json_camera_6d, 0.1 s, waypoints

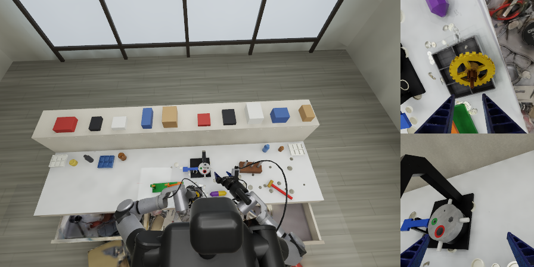R 138 256 1240, -42 -46 78, 86 6 50, 95. L -53 390 1179, 20 31 93, -30 92 -24, 36. Camera 1317, 0 -49 -87
{"right": {"position": [0.138, 0.256, 1.240], "rotation": [0.281, -0.885, -0.370, 0.862, 0.064, 0.502], "gripper": 0.095}, "left": {"position": [-0.053, 0.390, 1.179], "rotation": [0.932, 0.231, -0.278, -0.300, 0.923, -0.239], "gripper": 0.036}}

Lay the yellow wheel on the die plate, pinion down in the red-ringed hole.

{"right": {"position": [0.138, 0.256, 1.239], "rotation": [0.283, -0.885, -0.369, 0.862, 0.067, 0.502], "gripper": 0.096}, "left": {"position": [-0.055, 0.396, 1.177], "rotation": [0.922, 0.266, -0.280, -0.335, 0.911, -0.239], "gripper": 0.036}}
